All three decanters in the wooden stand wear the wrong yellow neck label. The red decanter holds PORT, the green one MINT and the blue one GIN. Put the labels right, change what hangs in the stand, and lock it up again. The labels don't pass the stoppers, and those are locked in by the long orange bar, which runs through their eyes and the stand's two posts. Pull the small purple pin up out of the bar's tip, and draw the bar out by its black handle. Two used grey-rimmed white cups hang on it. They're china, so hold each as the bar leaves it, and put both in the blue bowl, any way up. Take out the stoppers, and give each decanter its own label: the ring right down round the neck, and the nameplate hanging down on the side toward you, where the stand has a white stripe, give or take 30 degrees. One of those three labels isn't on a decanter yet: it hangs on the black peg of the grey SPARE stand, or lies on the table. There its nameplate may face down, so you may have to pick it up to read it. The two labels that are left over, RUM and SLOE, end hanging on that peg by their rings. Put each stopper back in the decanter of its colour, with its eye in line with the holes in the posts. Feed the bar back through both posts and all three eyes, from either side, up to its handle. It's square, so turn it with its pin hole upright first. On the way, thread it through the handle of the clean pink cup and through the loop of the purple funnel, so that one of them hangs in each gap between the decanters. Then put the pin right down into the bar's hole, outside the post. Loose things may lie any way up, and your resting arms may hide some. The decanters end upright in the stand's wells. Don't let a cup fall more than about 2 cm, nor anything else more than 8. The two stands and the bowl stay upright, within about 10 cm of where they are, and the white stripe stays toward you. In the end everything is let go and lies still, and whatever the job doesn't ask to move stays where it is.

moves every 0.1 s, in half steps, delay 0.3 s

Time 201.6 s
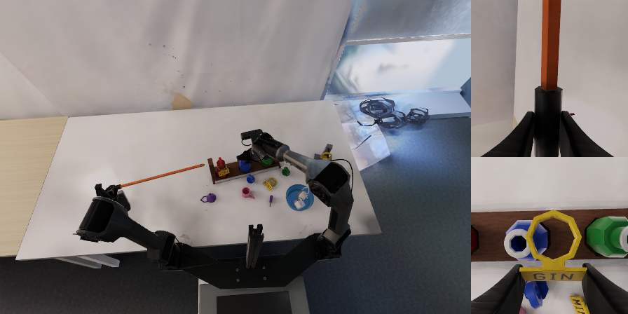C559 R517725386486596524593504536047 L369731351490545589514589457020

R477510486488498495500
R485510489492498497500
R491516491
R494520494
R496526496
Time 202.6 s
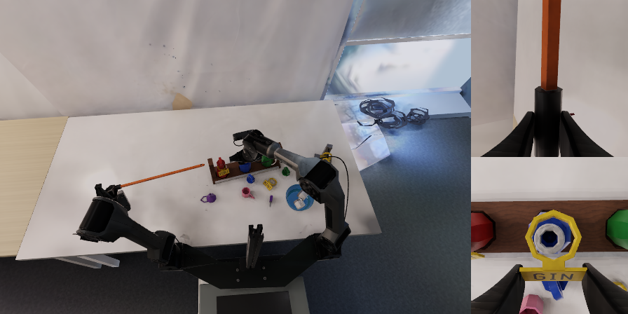C559 R510727384488598516593505537047 L369731351490545589514589457020

R496516496
R496514496
R498508498
hold
hold
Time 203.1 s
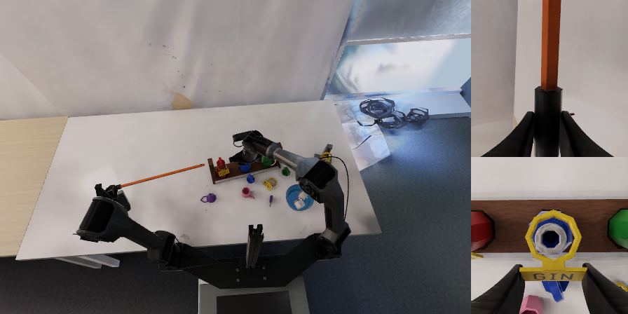C559 R510728384489598516593505537047 L369731351490545589514589457020

hold
R500504500
R500508498498500498500
R500512498
R500514498
R500512498
R502508496
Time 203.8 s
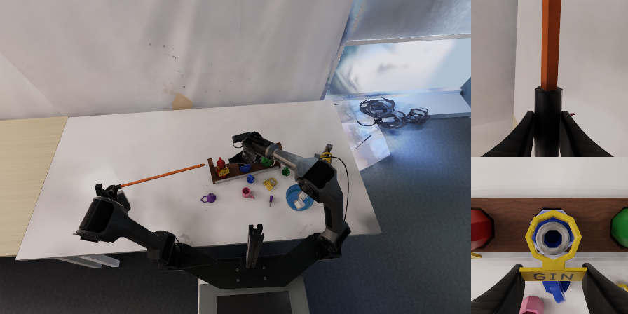C559 R510730383489598515593505538047 L369731351490545589514589457020

R502508494
R502508494
R502504494
R502502494
R500502496506500500500
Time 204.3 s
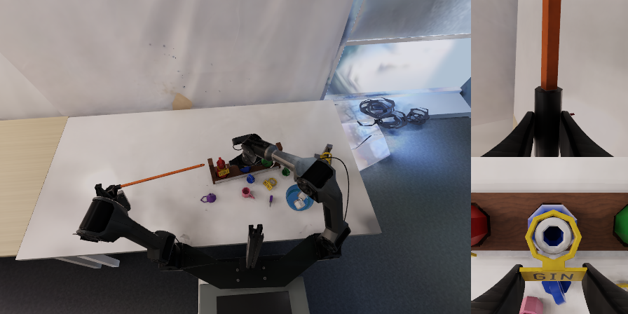C559 R510732382490599514593504538047 L369731351490545589514589457020

R500504500510498503500
R500504502516498503500
R500506506520500506500
R500502504518500505500
R498502506520500506500
